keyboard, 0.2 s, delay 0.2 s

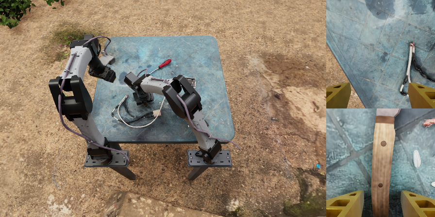R -126 872 520, -6 97 24, 96 -1 29, 37. L -313 727 573, 6 99 15, 92 0 -38, 60. Camera 885, -2 88 47, 100 2 0

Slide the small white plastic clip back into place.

R> d2 r23 s3 k1 z7
